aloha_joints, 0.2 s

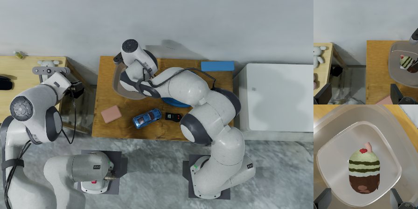R joints 22 30 19 -105 -11 132 -2, 490 111 115, -2 1 -100, 75 -66 -2, 88. L joints 5 -64 7 -161 1 126 8, 352 362 406, 50 -2 -87, 0 -100 2, 88. Camera 69 -19 1358, 21 0 -98, 4 -100 0
[0.089, -1.121, 0.117, -2.819, 0.014, 2.199, 0.145, 1.00, 0.392, 0.517, 0.333, -1.834, -0.192, 2.296, -0.036, 1.00]

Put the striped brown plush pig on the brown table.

[0.089, -1.121, 0.117, -2.819, 0.014, 2.199, 0.145, 1.00, 0.403, 0.548, 0.326, -1.805, -0.225, 2.302, -0.002, 1.00]
